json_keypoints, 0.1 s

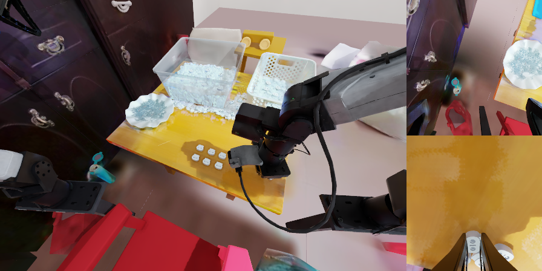R 101 -148 14, 0 -2 -100, 99 11 -1, 16. L 277 450 313, 45 1 -89, 0 -100 -1, 98. Camera -80 -1 425, 59 6 -81, 6 -100 -2
{"right": {"points": [101.2, -146.3, 134.2, 82.9, -150.4, 14.3, 118.3, -146.5, 14.1]}, "left": {"points": [223.3, 448.8, 419.9, 277.3, 390.8, 312.0, 277.2, 509.0, 313.3]}}

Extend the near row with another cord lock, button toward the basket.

{"right": {"points": [101.4, -145.0, 141.9, 84.3, -148.9, 22.1, 117.4, -145.3, 21.8]}, "left": {"points": [223.2, 448.7, 420.0, 277.2, 390.8, 312.2, 277.1, 509.0, 313.4]}}
